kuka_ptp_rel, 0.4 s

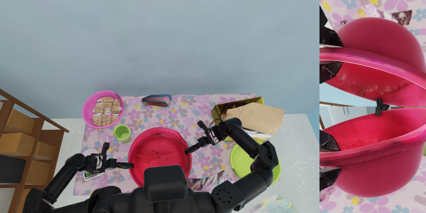R joints -67 -63 81 -92 -101 75 32, 280 -170 218, -37 73 -57, 20 -54 -82, 28. L joints 48 75 26 -117 120 63 -5, 195 204 217, -4 -81 -58, 5 -58 81, 26. Camera 65 -3 1370, 44 1 -90, -1 -100 -2

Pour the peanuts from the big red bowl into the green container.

R: PTP_REL {A1 -2.71, A2 -0.15, A3 3.73, A4 -0.06, A5 -0.63, A6 -1.32, A7 0.62}
R: GRIP(0.0)
L: PTP_REL {A1 0.15, A2 -0.01, A3 0.04, A4 -0.04, A5 -0.10, A6 -0.10, A7 -0.17}
L: GRIP(0.0)
